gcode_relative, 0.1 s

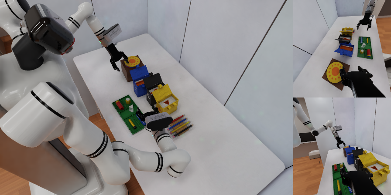R 315 -85 120, 19 93 -32, 97 -23 -10, 66. L 351 233 131, 28 -43 -86, -94 -28 -17, 66. Camera 66 -501 847, 31 52 -80, 85 -52 0

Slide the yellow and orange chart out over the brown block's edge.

T2 G91 G1 X2.5 Y2.7 Z-0.5 A3.3 B-1.9 C-1.3 S65.6
